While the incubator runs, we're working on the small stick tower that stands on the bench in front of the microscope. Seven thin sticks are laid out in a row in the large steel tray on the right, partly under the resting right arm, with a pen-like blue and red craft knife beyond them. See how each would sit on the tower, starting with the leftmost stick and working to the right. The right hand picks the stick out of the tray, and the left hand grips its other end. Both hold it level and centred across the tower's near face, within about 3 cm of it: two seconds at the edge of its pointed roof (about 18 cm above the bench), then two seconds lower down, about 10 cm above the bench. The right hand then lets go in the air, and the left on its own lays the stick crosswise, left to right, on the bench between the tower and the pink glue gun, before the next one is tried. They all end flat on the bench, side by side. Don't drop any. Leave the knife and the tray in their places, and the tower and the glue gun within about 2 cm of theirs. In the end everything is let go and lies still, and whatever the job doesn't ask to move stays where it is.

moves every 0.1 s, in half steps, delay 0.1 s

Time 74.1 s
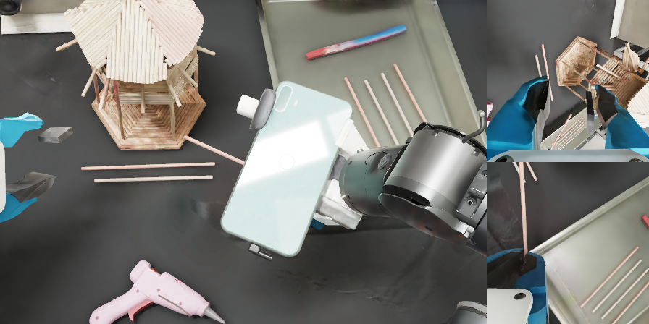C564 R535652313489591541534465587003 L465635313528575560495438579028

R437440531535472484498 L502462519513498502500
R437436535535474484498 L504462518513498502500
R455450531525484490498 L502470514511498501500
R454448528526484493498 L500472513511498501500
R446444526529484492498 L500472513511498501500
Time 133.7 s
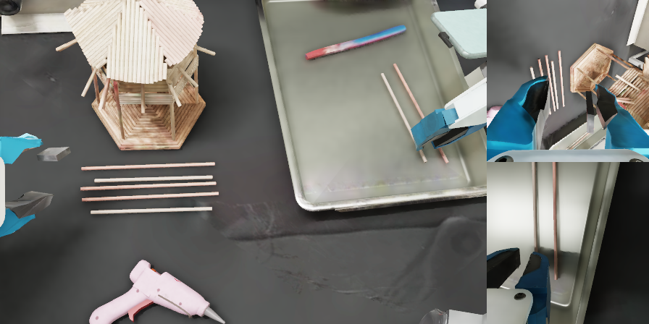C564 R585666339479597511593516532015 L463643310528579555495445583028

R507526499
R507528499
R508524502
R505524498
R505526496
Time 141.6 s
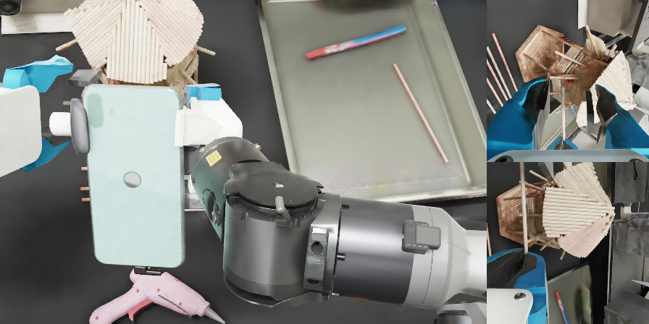C564 R501629327479567572497426568003 L472628327527566570495428570028

L501512507500500500472
L499510506500500500487
R500504496 L497502510
R500504496 L498502508
R500504496 L498502508
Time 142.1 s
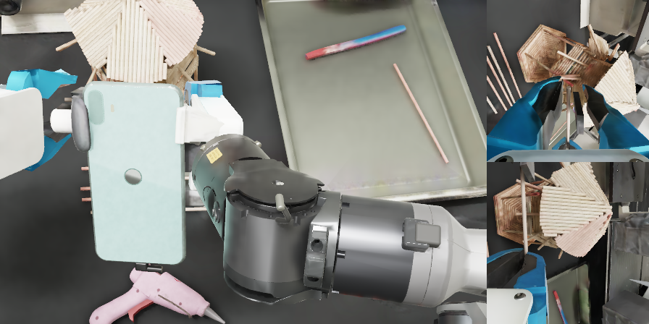C564 R501628328479566572497426567003 L472629327527567569495429570003

R500502496 L497500505
R499502497 L495500504
R497502496 L496500503
R497502496
R499500497
R499500497
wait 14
R499508497 L500506500
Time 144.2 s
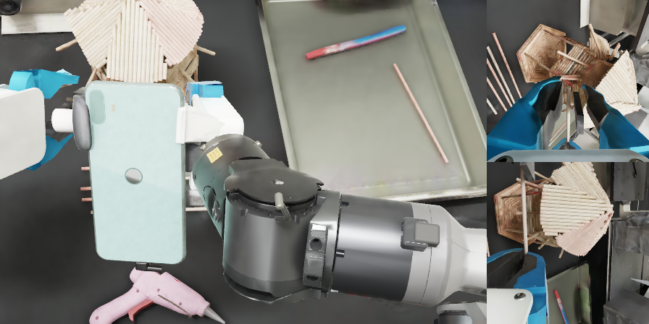C564 R501628328480566572497426567003 L472629327528566569496429570003

R499518497 L501514498
R498532495 L499528497
R496540494 L500536496
R496542494 L498538495
R496542495 L497538496
R496542495 L497536496
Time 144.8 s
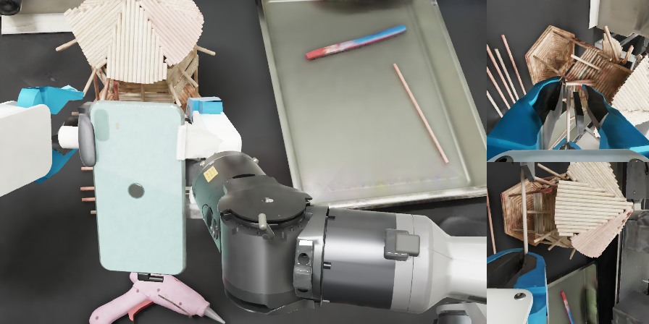C564 R502635326480567571497427568003 L473636326528567569496429571003

R494542495 L496536495
R496540495 L496534495
R496538495 L496532495
R495528497 L496522498
R495522506 L495514504
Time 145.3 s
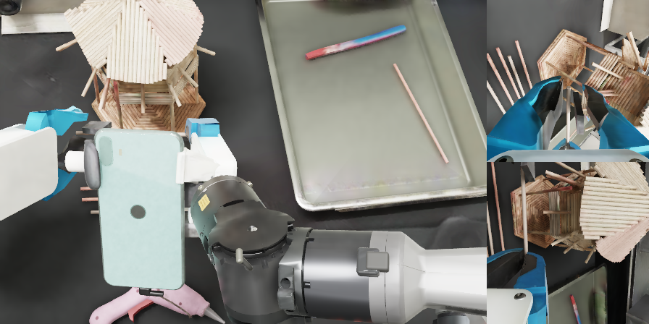C564 R502644325480567571497427568003 L473645325528567569496429571003

R496516512 L497510510
R496516516 L497510514
R496516516 L497510514
R498516517 L497510514
R497516519 L499508515
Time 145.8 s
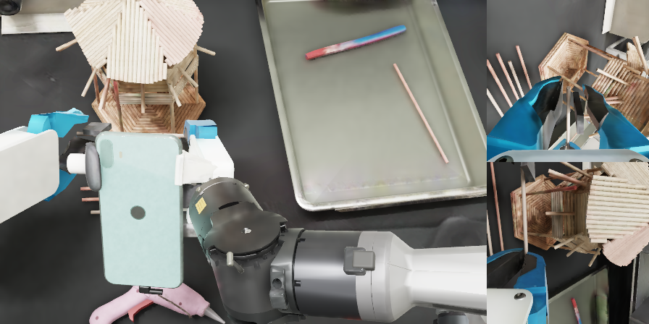C564 R501646327480567572497426568003 L472647326528567569496429570003

R498514517 L500506513
R498510513 L500504509
R500506509 L500500504
R499506506
R500506504
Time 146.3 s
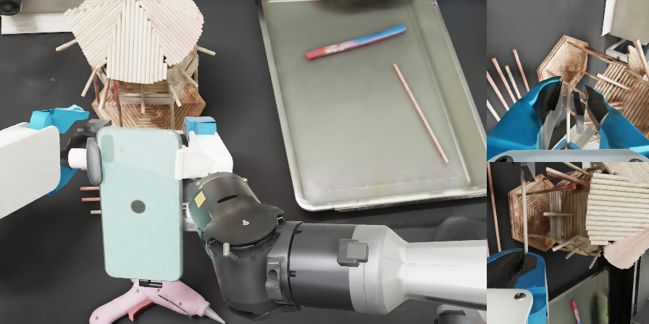C564 R501648328480567572497426568003 L472649328528566569496428570003

R500506504
R502506505
R503504504
R503504504
R504504502 L504498500
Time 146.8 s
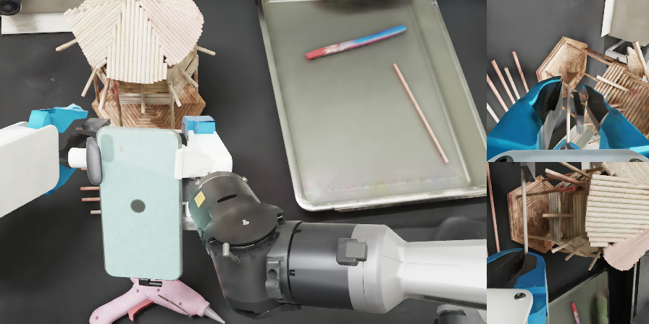C564 R500648329479566572497426567003 L471649328527566570496428570003

R504504502 L504498500
R504502502 L504498500
L504498500
L504498500
L503498499
L503498499
L503498499
L503498499
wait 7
R500502500500500500514
R498500499500500500513
R500500500500500500509
hold
hold
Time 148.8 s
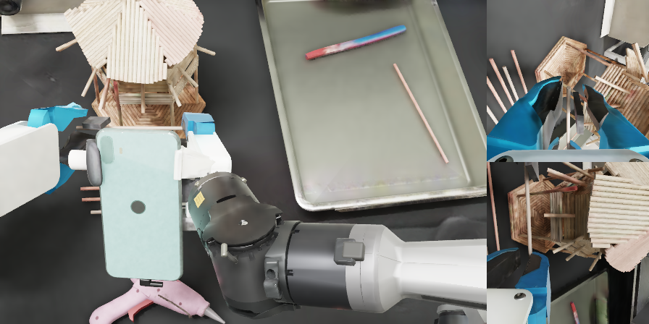C564 R501648329479566572496426567015 L471649329527566570494428570003

hold
R513484484
R527470469
R556468470497504501500 L504506488496502503498
R580470480495508502500 L508512479493502501498
R592474491496512500500 L511518470488504501498
R596484506489522503500 L520528447480506499498
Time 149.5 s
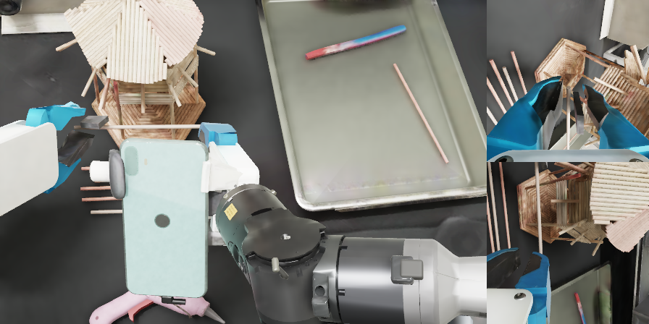C564 R507645323478568570498428569015 L471649328527566570493429570003

R597492520484530505500 L523538429473508500498
R574496522484526505500 L518534438478506500498
R570498522483528507500 L515540431472506502498
R567494523480532512500 L510544422470504502498
R570490526479536519500 L507552412462502503498
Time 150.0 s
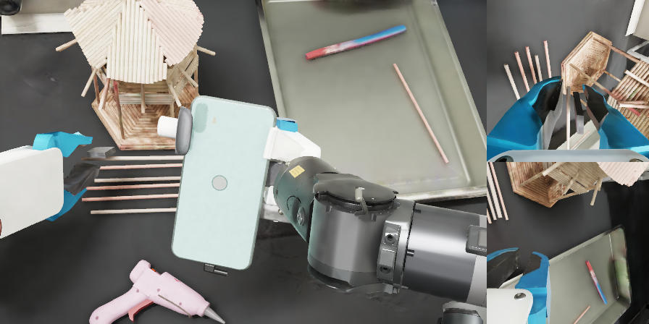C564 R524645326489576565513437576015 L474653319528575560493439579003

R570486529478538520500 L501556406457500505498
R571488527481538520500 L498558425455498509498
R571488527481538520500 L498560443453498509498
R576488523481536520500 L499564462461500510498
R577490521481536520500 L499566470470502510498
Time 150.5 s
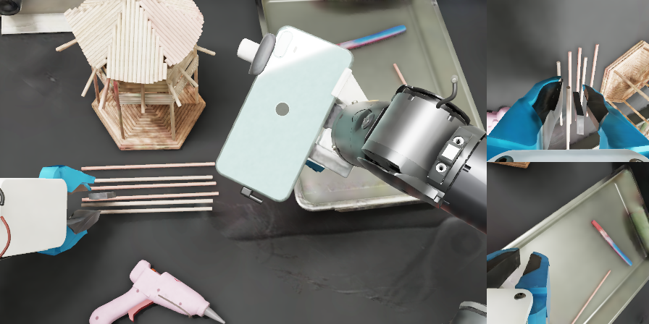C564 R540646331497585553542453578015 L474661307525588540492461592003

R554488514487524516500 L499552475481504506498
R555492510487524516500 L498540481487504504498
R567494509487526516500 L499534484492504503498
R557492507488522514500 L498530486494504504498
R562496507488524514500 L499530484494504504498
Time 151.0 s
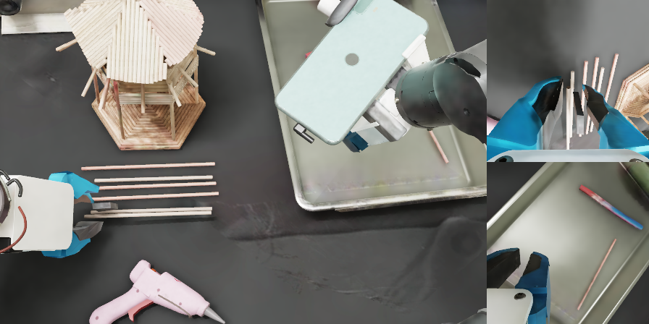C564 R554646334497590543562468571015 L474667306523592533492468595003

R567500509486528518500 L500532482494504504498
R555502508489522517500 L500530482494504504498
R555510508487522516500 L498528481494504504498
R563516509486524520500 L498524481492504503498
R552512508487522516500 L499524479492504503498
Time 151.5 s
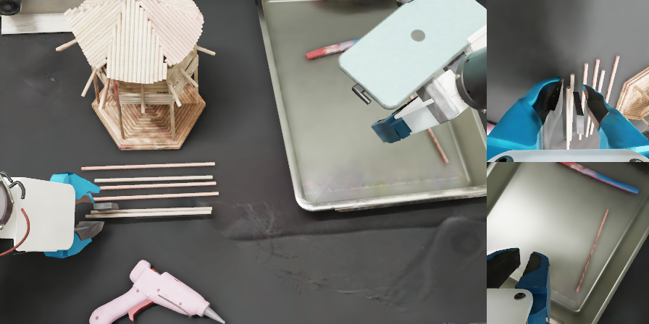C564 R567648335494593535577482561015 L474669306523592533492468594003

R555518506486522518500 L499524479492504503514
R559524503486524520500 L498522481494504504508
R551520501489520517500 L499518484495504502500
R552524500490520520500 L501510489
R556528500488524523500 L501506494
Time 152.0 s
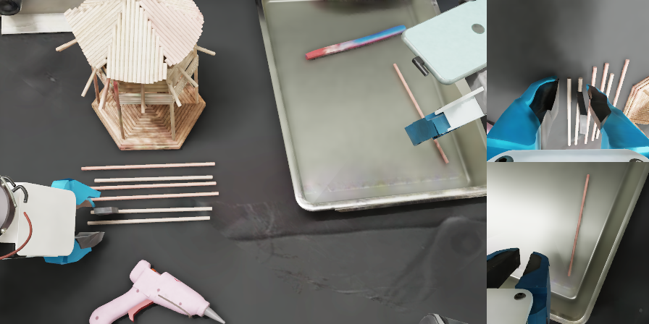C564 R579654336488596527588497548015 L474671304523593531492470595011

R547522499490520520500 L500504496
R540516500494518517500 L501490498
R534512499495516518500 L501476498
R522504500498510513500 L494450504504502497500
R509498500499504506500 L487424509509502496500
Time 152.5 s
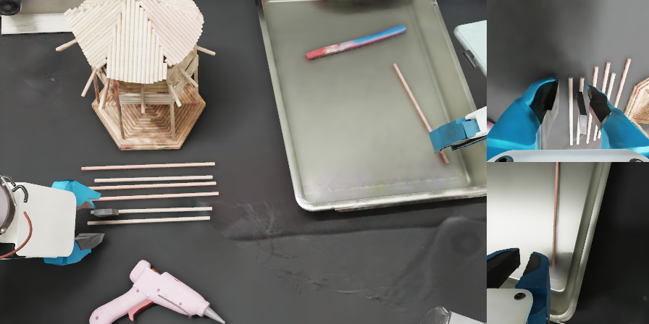C564 R589660336480595524593511535015 L474670304523593530494471596010

R500492500 L486430511511500497500
R497492501 L479426514518500496518
R499492502 L473424518522500493518
R499492502 L476432517522500493509
R499494502 L477434515521502495500
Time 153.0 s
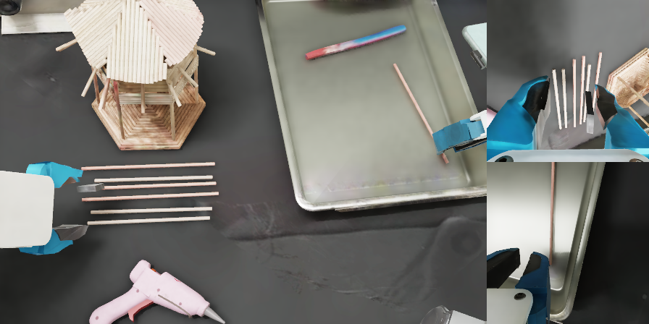C564 R590660336479595523593512535015 L470658306525589537494463593028

R500496500 L480440512520502497500
L481442511520502497500
L484448510517500497500
L487454509515500497500
L490458506513500497500
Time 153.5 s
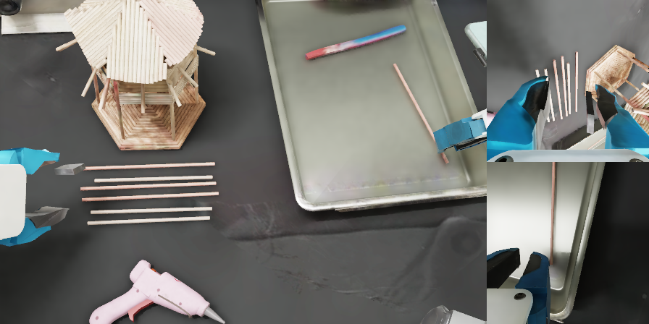C564 R590659336478595524593513534015 L466650309527584547495453588028

L493462505512500499500
L493464505512500499500
L493464505512500499500
L493464505512500499500
L496468503510500498500
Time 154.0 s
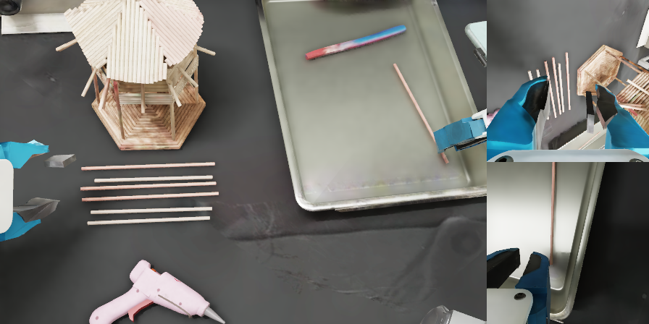C564 R590659336478595524593513534015 L464647310527581551496448585028

L497472501508498497500
L499476502505498498500
L500480500
L503482499
L500482500
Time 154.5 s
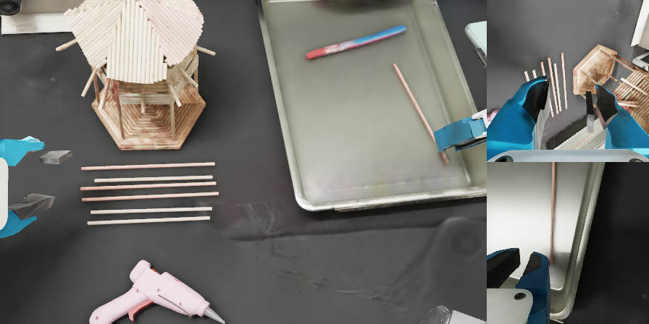C564 R590659336478595524593513534015 L463645310527580553496446584028

L500486500
L500490500
L502494501
hold
hold
